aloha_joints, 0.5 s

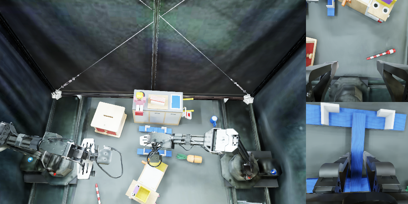R joints -12 30 -3 -13 63 -97, 141 -18 37, 20 -5 -98, 3 -100 6, 22. L joints -12 -31 20 3 85 -12, -36 236 287, -1 -26 -97, -100 0 1, 65. Camera -214 14 1245, 44 -1 -90, 2 -100 2
[-0.208, -0.538, 0.347, 0.044, 1.488, -0.212, 1.00, -0.209, 0.531, -0.057, -0.234, 1.102, -1.690, 0.34]

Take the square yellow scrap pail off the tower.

[-0.208, -0.538, 0.347, 0.044, 1.488, -0.212, 1.00, -0.209, 0.531, -0.057, -0.236, 1.103, -1.690, 0.58]
